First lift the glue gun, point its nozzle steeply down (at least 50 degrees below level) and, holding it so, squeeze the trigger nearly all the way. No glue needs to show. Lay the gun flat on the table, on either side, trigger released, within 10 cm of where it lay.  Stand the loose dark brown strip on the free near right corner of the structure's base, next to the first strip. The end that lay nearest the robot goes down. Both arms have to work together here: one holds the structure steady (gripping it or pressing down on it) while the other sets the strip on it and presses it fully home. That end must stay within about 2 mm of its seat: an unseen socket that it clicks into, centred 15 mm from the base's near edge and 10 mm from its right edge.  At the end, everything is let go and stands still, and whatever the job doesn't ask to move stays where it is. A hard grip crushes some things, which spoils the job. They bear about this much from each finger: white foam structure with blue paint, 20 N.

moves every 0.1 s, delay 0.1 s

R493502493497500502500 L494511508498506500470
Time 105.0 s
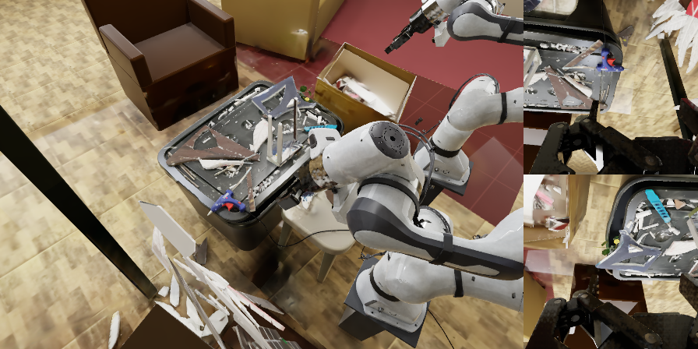C554 R621664517457587526443497418088e736624419 L516665357459587527446501416088e646624282

R486504486494500503500 L487522516496512499470
R486504486494499503500 L486522517496511498473
R486504487494500503500 L486519516496511499484
R484504486493500504500 L487519515495513500494
R485504487495500503500 L487520514497510499500
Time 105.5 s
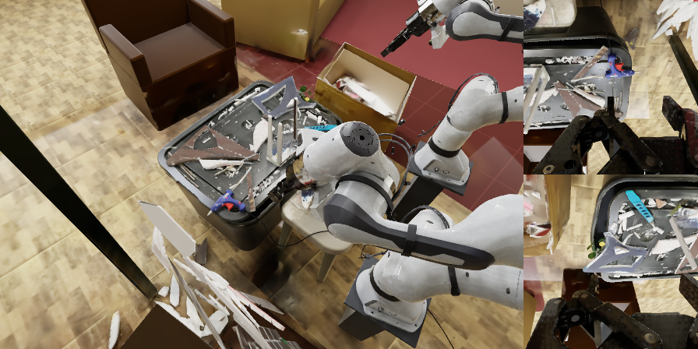C554 R615666511453586518444487418088e737623421 L511675364466590528431496428058e635616283

R485504487495500503500 L485520516497510499500
R485504485494500504500 L486520516495513499500
R486504487494499503500 L488520514496510499500
R486504488494500503500 L486520516497510499500
R484504486493500503500 L486520515496513500500
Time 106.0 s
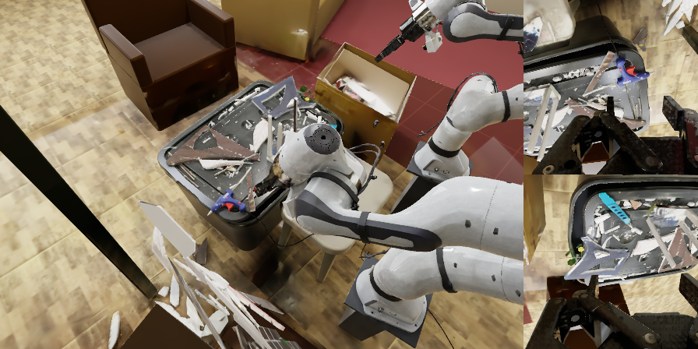C554 R608668504448585509445475420088e738622426 L505686372473592527418492444058e619606288

R486503487495500503500 L487519513496511499500
R486504487495500503500 L486520518496510499500
R485504485493500504500 L486520517496513499500
R486504486494499503500 L487520514497511499500
R485504488495500503500 L486520516497510499500
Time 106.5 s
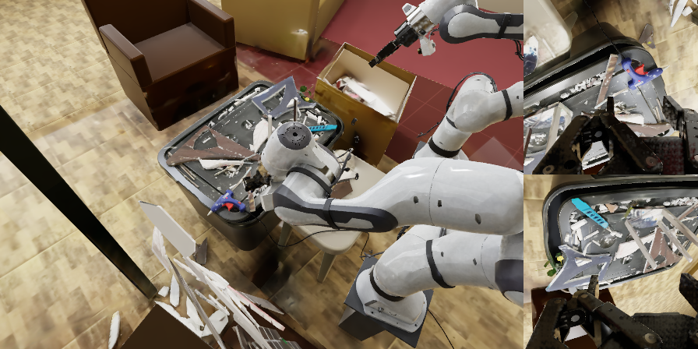C554 R601670496444583499447463423088e738620431 L498697380480595524407490464058e603600297

R484504486494500504500 L487521517496513499500
R486504487494500504500 L487519515496510498500
R486505488494500503500 L485520516496510499500
R485504486493500504500 L486520517496513499500
R485504486495499503500 L487520513497510498500
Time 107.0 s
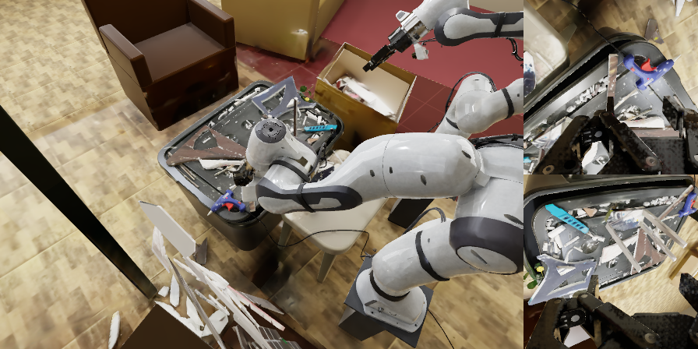C554 R594672489439579491450452428088e738617436 L492707387486597521402489484058e590597311

R486504488495500503500e495493510 L486520517496510499500
R485503486493500504500e494493510 L486521517496513499500
R486504487494500503500 L488520514496510499500
R485505487495500503500 L486520516496510499500
R484504486494500504500 L486520517496513499500
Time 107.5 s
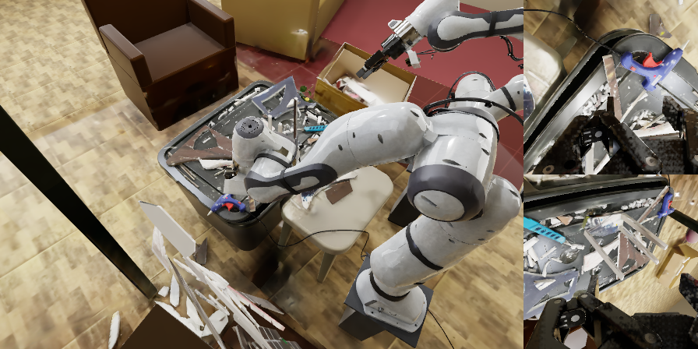C554 R587674482435574482453442433088e736614443 L486718395491598515401490505058e580599331

R486503487494499504500 L487520513497511498500
R486505488495500503500 L487521517496511499500
R485503486494500504500 L487520516496513498500
R486504486495500503500 L487518514496510498500
R486505488494500503500 L487521516496510499500
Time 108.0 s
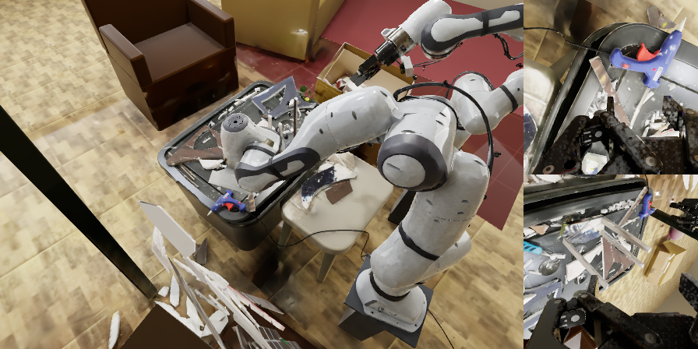C554 R580676475430567475457433440088e733611451 L479729403496600509404494527058e573606348

R487503489494500503500 L489517515497511499500
R486503488495499504500 L488519513497510498500
R491503494497500502500 L491512508498505499500
R493501495497500502500e492495502 L495507507498504500500
R494500495498500502500e493496500 L496506507498505499500
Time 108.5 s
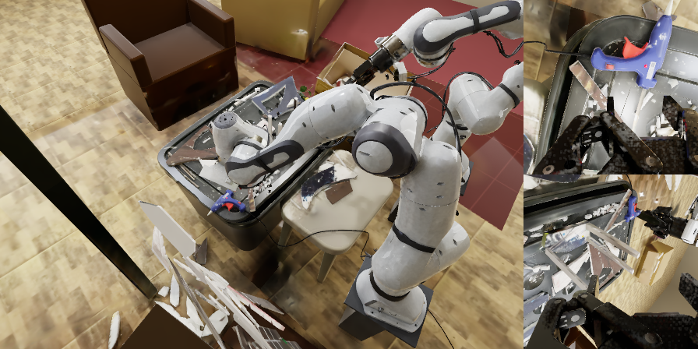C554 R575677470428562469460426446088e729608459 L474737409498600504409497542058e567614359

R493502494498500501500 L494510507498505499500
R494502496498500501500 L493510506498504499500
R494500496 L496506505499504500500
R495501497498500501500 L497504505499503500500
R495501497 L497505504499503499500
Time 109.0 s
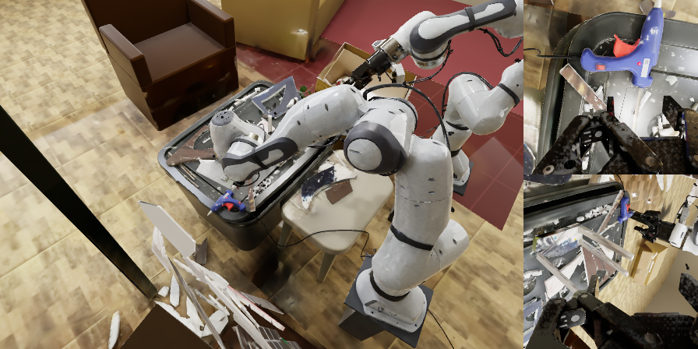C554 R572678467426559467462423449088e727607461 L472741412499600501413499549058e564617363

R495501497499500501500 L496506503499503499500
R496501497499500501500 L496505503499503499500
R497501498 L498503502
hold
hold
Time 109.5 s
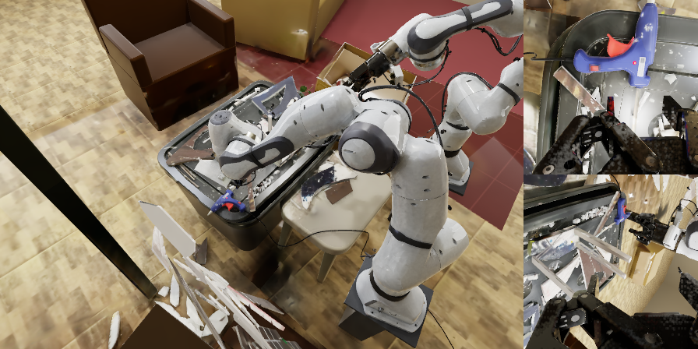C554 R571678465426558466462422450088e725606463 L471743413500600500415500552058e563620365

hold
hold
hold
hold
L496515502499501499500
L492528504497502497500
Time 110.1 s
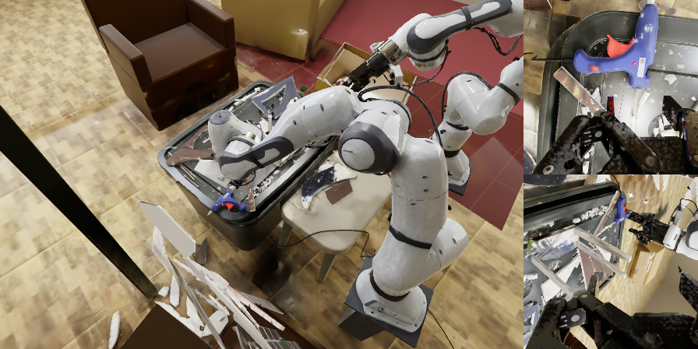C554 R571678466426558466462422450088e725606463 L471744413500600499415501553058e562620365

L490534505497502496500
L493518505499501497500
L498509502
L500511500
L501517501
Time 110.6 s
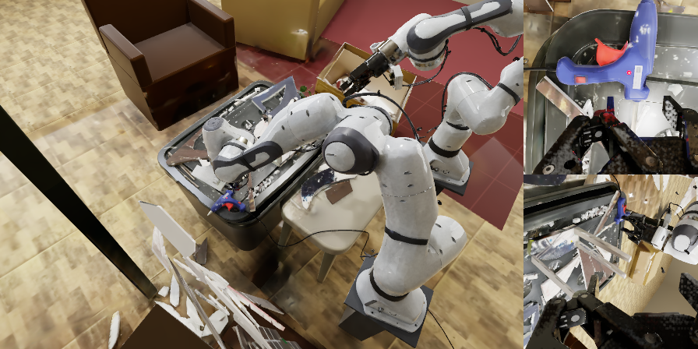C554 R571678466426558466462422450088e725606463 L468755414505600496416506554058e556629369

L499515502
L499509502500500500500
L499507501
L499508500
L499508501
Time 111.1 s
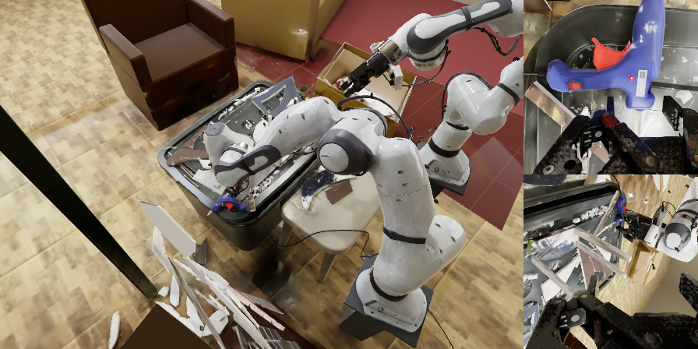C554 R571678466426558466462422450088e725606463 L468761414505600495416507554058e554632371

L499507501
L499506501500500500500
L499503501
hold
hold
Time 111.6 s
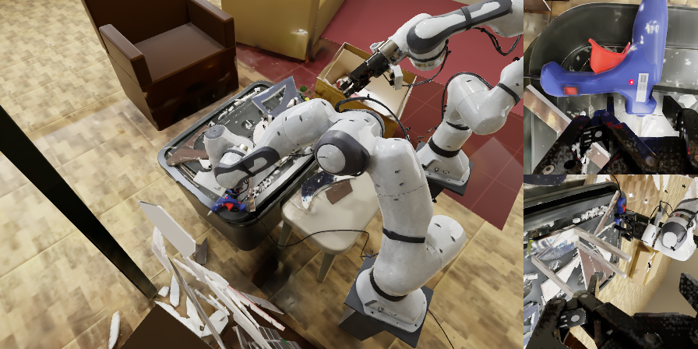C554 R571678466426558466462422450088e725606463 L468763414505600495416507554058e553633372

hold
hold
L500500500500500500460
L499500501500500500460
L499500500500500500460
L500500500500500500460
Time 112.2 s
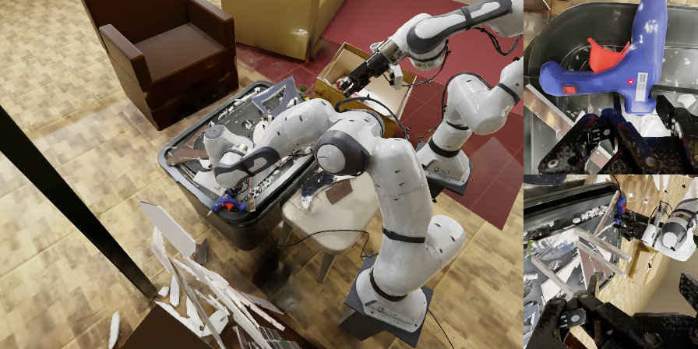C554 R571678466426558466462422450088e725606463 L468763415505600495416507554040e553633372

L500500500500500500466
L500501500500500500466
L500501500500500500466
hold
R491503493495500503494 L501485500
R483506485491499505494 L501470500501500499490
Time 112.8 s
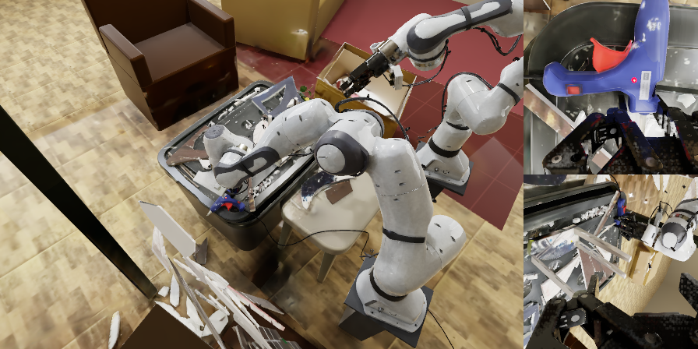C554 R570678465426557465463421451087e724606464 L468763415505600495416507554034e554633371

R477510482489499506500 L502458500501500498490
R485505491494500504500 L502474498
R485502490493500505500 L506481501504500497490
R482504484489500506500 L511477504509500494490
R478508482489500507500 L511467503511500494490
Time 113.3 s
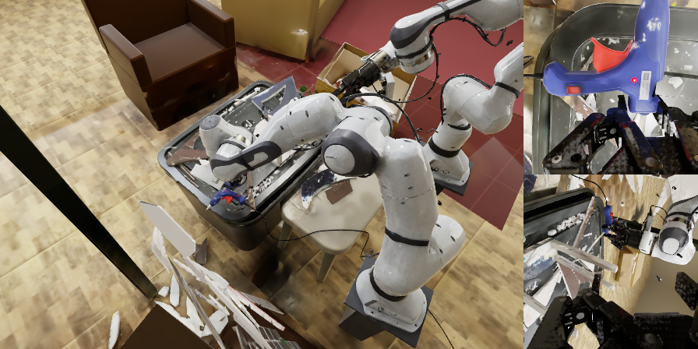C554 R562681458422544456470411465082e712603475 L470750416509600500417507555034e556626366

R476508484490500507500 L512466500511499493490
R476505480488500507500 L515471505511499492490
R480506484490500506500 L513476506510500493490
R478508483490500506500 L511471503510500493490
R477505481487499507500 L514470505511500492490
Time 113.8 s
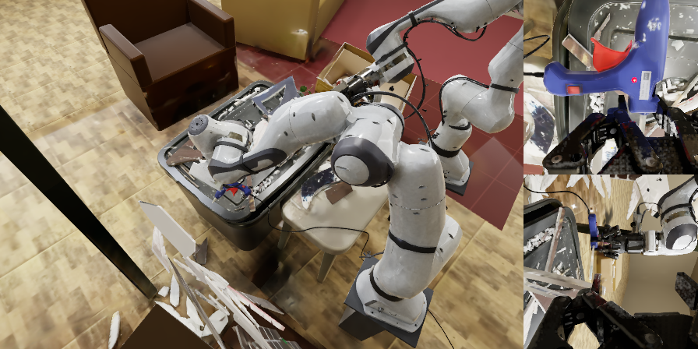C554 R551686448418526449480404483082e694599473 L475734417521596520417507555034e557618356

R479506484490499507500 L512472504510500493490
R479508484490500506500 L511471503510499494490
R477504481487500507500 L514471505511499493490
R480507483489500506500 L513473504510500493490
R479509483490499506500 L511472502510500493490
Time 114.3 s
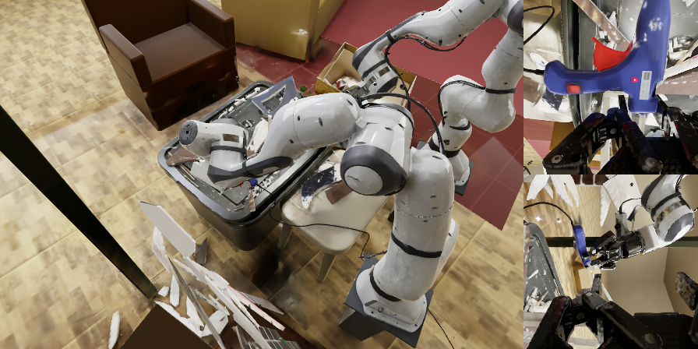C554 R540689439416506446491400503082e674598463 L481719420533587538417507556034e559613349

R477503481488500507500 L513470505511500492490
R481506483489500506500 L512472505510500494490
R480510482489499505500 L512471503510500494490
R477503482487499506500 L514470504511499492490
R479506485489499506500 L512473503510499493490
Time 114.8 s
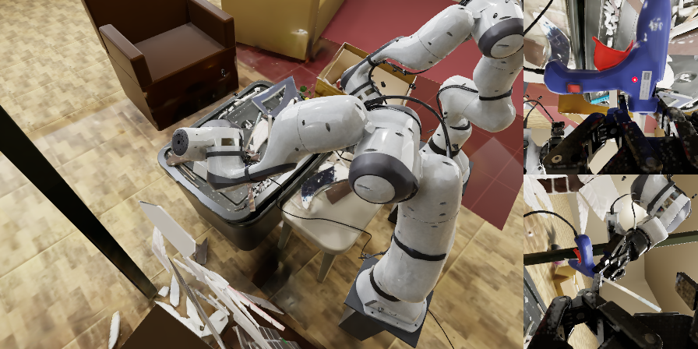C554 R529693430417486446502402522082e653604449 L487705422543573553418507557034e560610343

R479510481489500506500 L511472502509500494490
R477504482487500507500e466525490 L514469505511500492490
R479505483489500505500e471522496 L512472504510500493490
R476502485492499504500 L510474501509499494490
R474492484493499503500 L512474504509500493490
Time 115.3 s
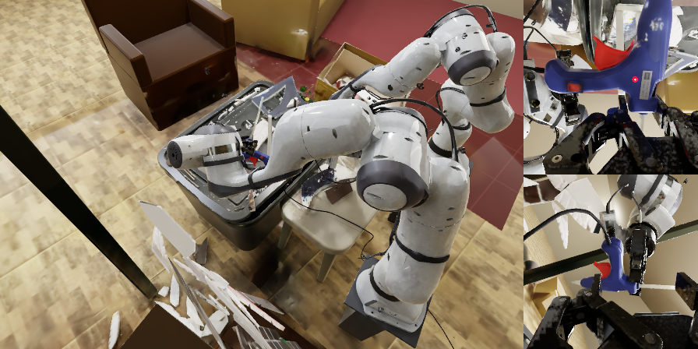C554 R518697420419469450511409539082e636616440 L492691424550557565418506557034e561608339

R472492480493499503500 L513472504510500493490
R482499487496500501500e488509509 L507483501506500496490
R487496493e493502517 L503494500
R487490497 L502499501
R487489492
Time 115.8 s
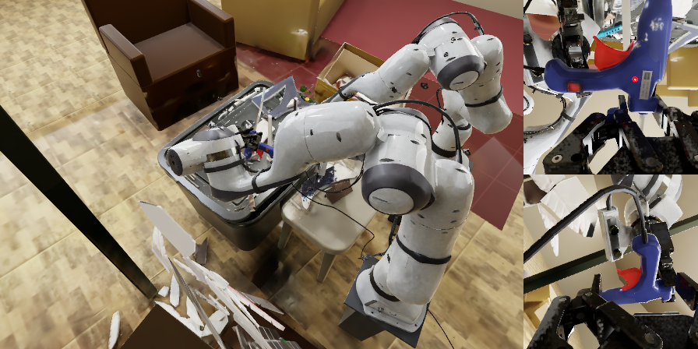C554 R507695414421463452514412545082e630621441 L496683425554546571419506558034e562607337

R490494489
R492496495e496501511
R493496498e496501515
R494495498
R495494496
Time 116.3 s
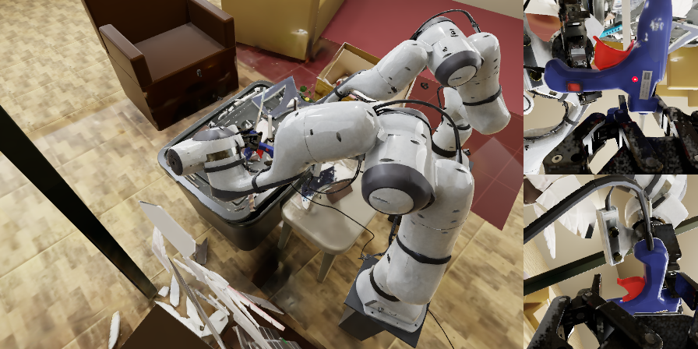C554 R503692411421463452514412545082e629621445 L496683425554546571419506558034e562607337

R495495494
R494495497e497501511
R496497499e497501512
R499497500
hold
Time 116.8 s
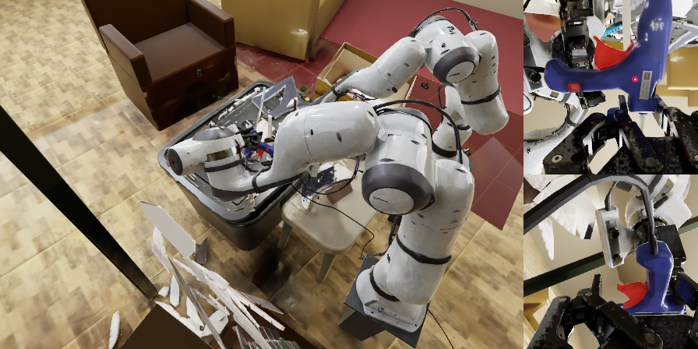C554 R500691409420463452514412545082e629622447 L496683425554546571419506558034e562607337

R501498498
R501498500
R500498501
R501498500
hold
hold
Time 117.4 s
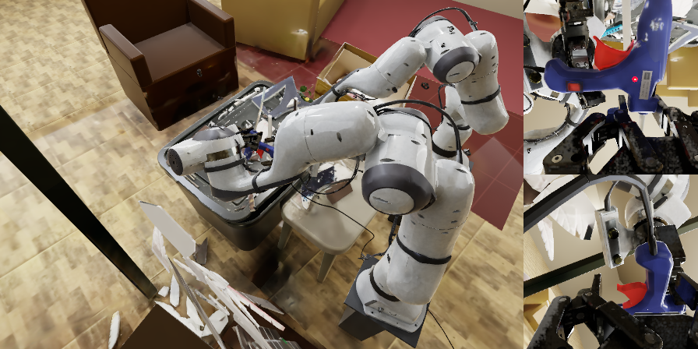C554 R500691409421463452513412546082e629621447 L496683425554546571419506558034e562607337

R500496504500501501460
R499493508501502501460
R499495507501501501460
R500498502501500500460e501498505
R499497501500500501470 L500502499
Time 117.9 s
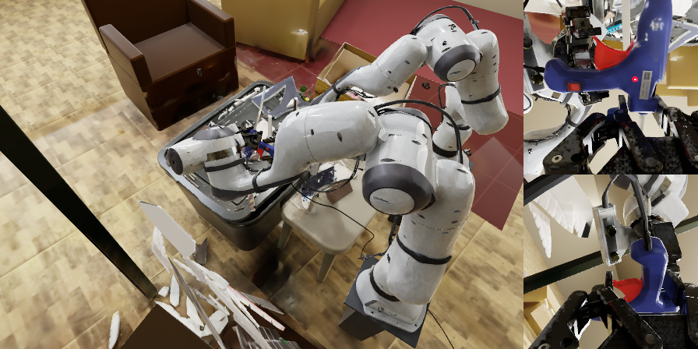C554 R500690411420463452514412545053e629621448 L496682425554546571419506558034e563606337

R498496502500501501480 L500503499
R498498501500501500490 L501500501
R498498501500501500492
R498498501500500500492
R498498501500500500492
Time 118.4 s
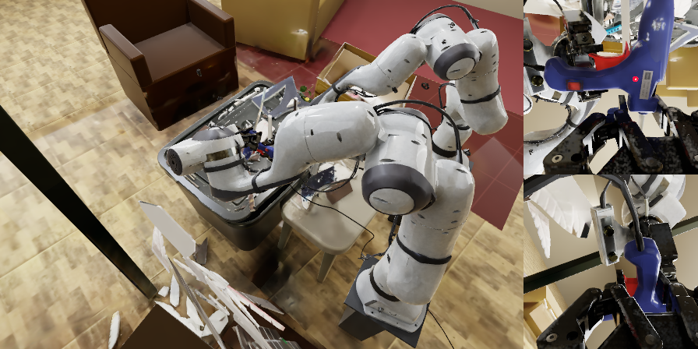C554 R500689411421463452515412544037e629621449 L496682425554546571418506558033e562607337

R498499500
R498499500
R499499500 L502500500
R499499500 L502500500
R499502499500500500539 L502501500
R499506498500500500539 L502501500
R510510506501500499537
R523512516502499499527 L498499500
R533511522503499498517e511488519 L497499500
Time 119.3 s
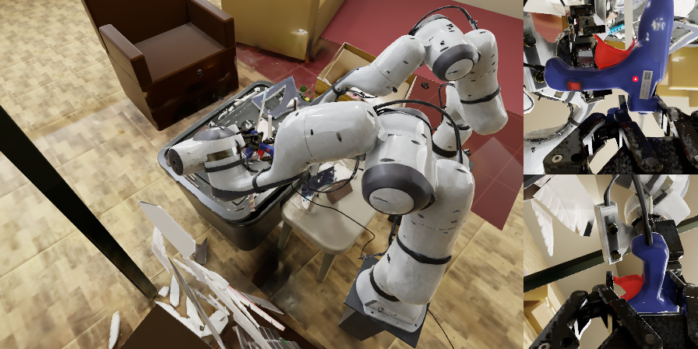C554 R502692412420464452514411544062e630620450 L497683425554546570419507558033e562607337

R528504524508496494508e522479521 L499498500
R520496523512494490500
R514490522513494489500 L494513498495499503490
R514493518512495490500 L487527495489498506490
R511501511508496492500 L487528496489498506490
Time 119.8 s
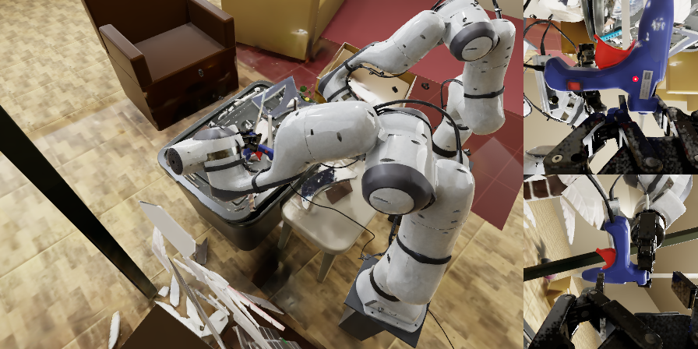C554 R512691425420483442500404528075e642610456 L495686424552551569418507557033e562607337

R510499514508496492500 L488526498489499506490
R512496515510495491500 L486530495488499507490
R511496515509495492500 L487527496489499506490
R511495515509496492500 L488527497490498505490
R511501515510495491500 L485529494488498507490
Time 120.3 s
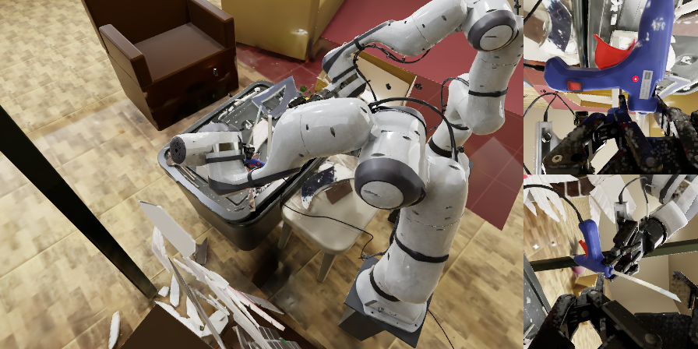C554 R517688433423504436485402512075e653604458 L488701422544569558416509553033e561608341

R510497514509496492500 L487526495489499506490
R509495515509496492500 L488527497489499506490
R509502514510495491500 L484529494488498507490
R507500514509495491500 L486527495489498506490
R507500514508496492500 L488526497489499506490
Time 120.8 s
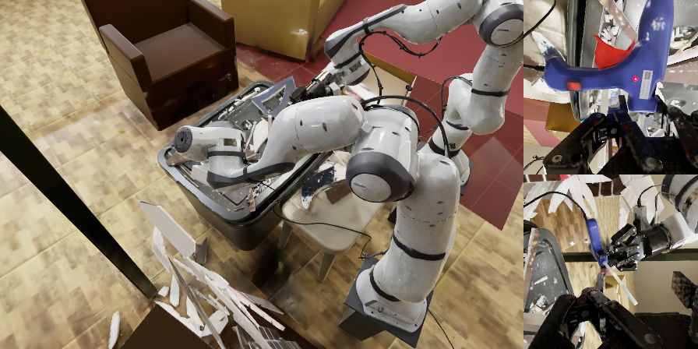C554 R521686442430526433471405494075e659601459 L481715419534584543413510549033e559611345

R508505513510495491500 L485529494488499507490
R506503512509496492500 L487526495489499506490
R504501513509496491500 L488527496490498506490
R505506514510495491500 L484528494488498507490
R504505512509496492500 L487526495489499506490
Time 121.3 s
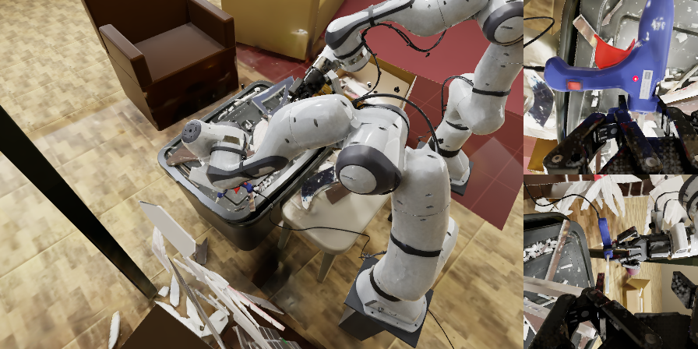C554 R523686449440546435459412476075e662600460 L475729416523594526411509545033e557615352

R503505513509496492500 L487527497489499506490
R504509513510495490500 L484527494488498507490
R501506513509496491500 L486526495489499507490
R501506511508496492500 L488528498490499506490
R503509512509496491500 L487528495490498506490
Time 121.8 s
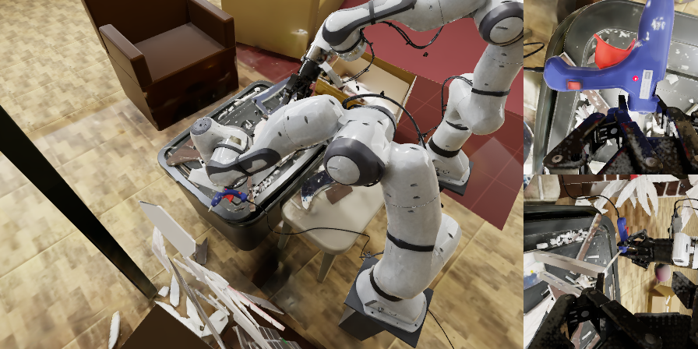C554 R524687456451564440450424459075e660601460 L469744413512599507409508542033e554622360

R503507512509496491500 L487529494490499506490
R502506511508496492500 L492529499494500504490
R503507509507496493500 L496525500
R502506508506497494500 L497522499
R502505506504498495500 L498518501
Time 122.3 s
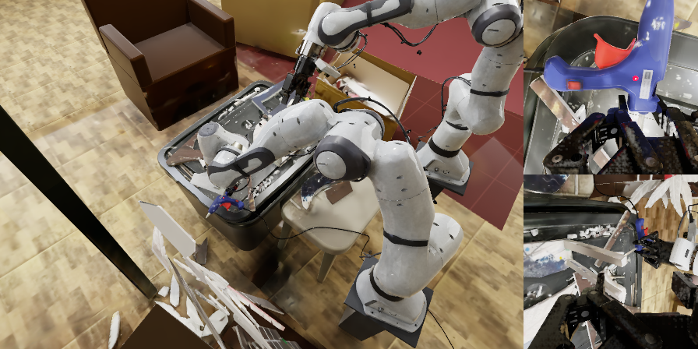C554 R524689462463577448445437446075e657602461 L465758411506600496408507540033e551630367

R502505504503498496500 L499514502
R502505503503498496500 L499511502
R502505505504498495500 L498506501
R502505507505498495500 L499502501
R502505507505497495500 L500502501
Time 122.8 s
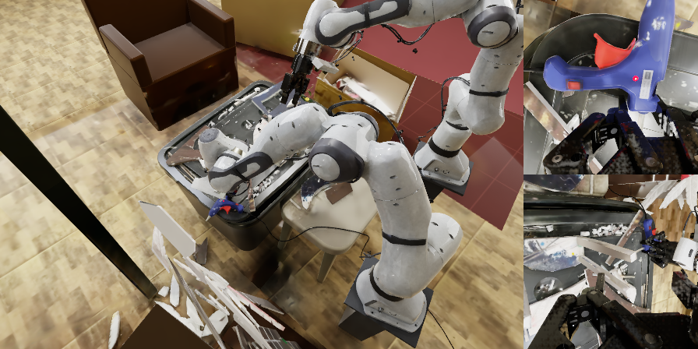C554 R524690465469583452442444440075e654603461 L465763411506600496408507539033e549633368

R502506506505497495500 L500502501
R502506507505498494500 L500502501
R502505506504498495500 L500502501
R502504502502499497500
R502503500
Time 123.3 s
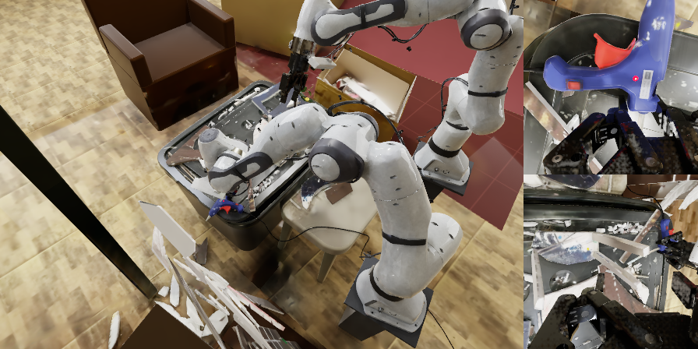C554 R525691468477588458441453434075e651605461 L465763411506600496408507540033e549633368

R502504500
R502504500
R502504499
R502503499
hold
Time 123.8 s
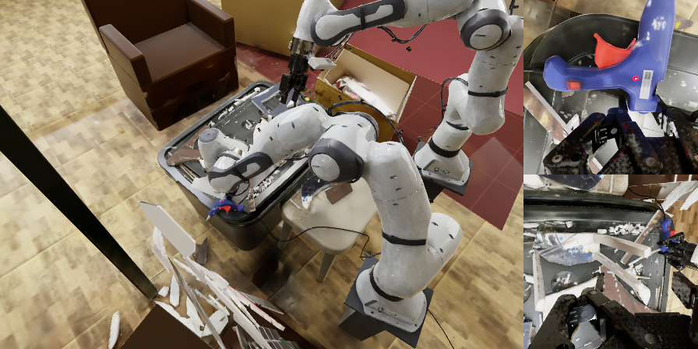C554 R525691468478588458441454434075e651605461 L465763411506600496408507540033e549633368

hold
hold
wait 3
R500500500500500500460 L500493500499500500519
R500500500500500500460 L500485500499500500519
R500500500500500500460 L504471501497498501519
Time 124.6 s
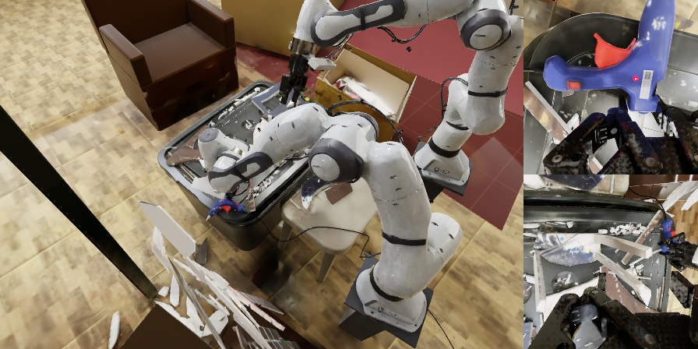C554 R525692468478588458441454434067e651605461 L465763412506600496409507540037e550633368

R500500500500500500460 L508462500494495501512
R500500500500500500460 L509469500494496501500
R500500500500500500460 L513484502490493501500
R500500500500500500469 L516494501486489501500
R500500500500500500479 L520494506483489502500
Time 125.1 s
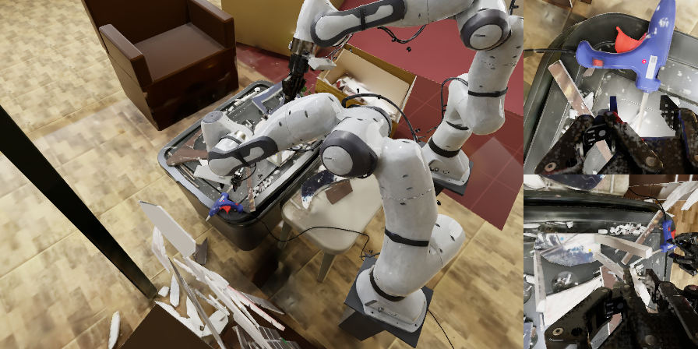C554 R525692468478588458441454434016e651605461 L469751413506599485405510530052e555628368

R500500500500500500490 L519493508484489503500
L517495503485488502500
L517496503485489502500
L516494504486490502500
L514494504488491502500
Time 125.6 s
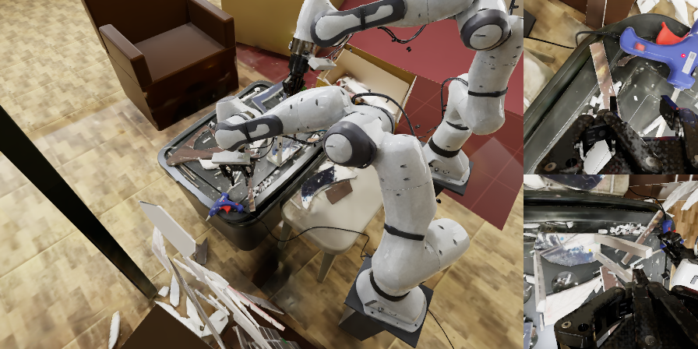C554 R525692468478588458441454434000e651605461 L480749416508592461401512507052e560634377

L510494502490493501500
L503496499494496501500
L503496500495497501500
L505496500495496501500
L506495501494496501500
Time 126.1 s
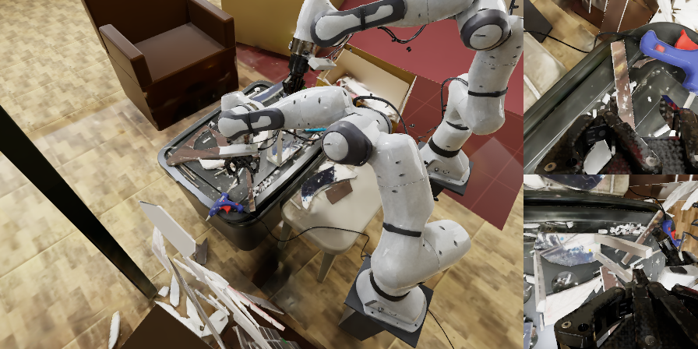C554 R525692468478588458441454434000e651605461 L485749418512586450401511496052e561640382

L505496502494496502500
L505495501494496502500
L505495501494496501500
L502496500497498501500
L499497499
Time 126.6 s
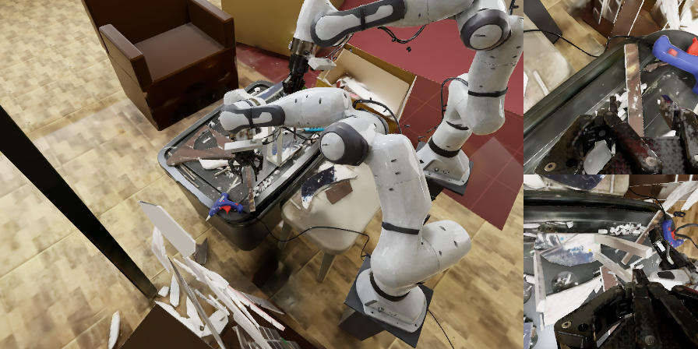C554 R525692468478588458441454434000e651605461 L488748419514582444401509488052e561644384

L498496498
L500496498
L500497499
L500498499
hold
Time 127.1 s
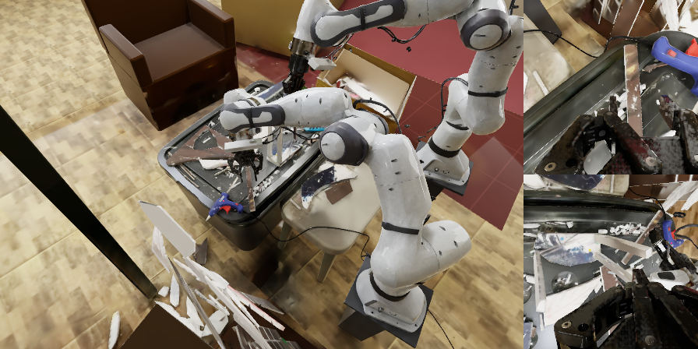C554 R525692468478588458441454434000e651605461 L488748419514582444401509488052e561645384

hold
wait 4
L500511499499500499484
L500520498498499499484
L500525499498499500487
L499514502
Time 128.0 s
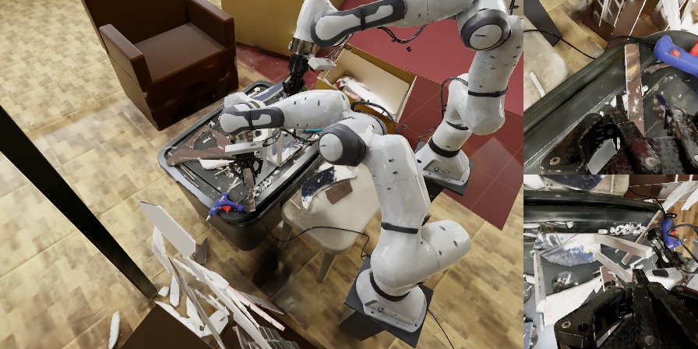C554 R525692468478588458441454434000e651605461 L488753417514580442401509487037e560647385

L500507503
L499508502
L500513501
L499512501
L499508502
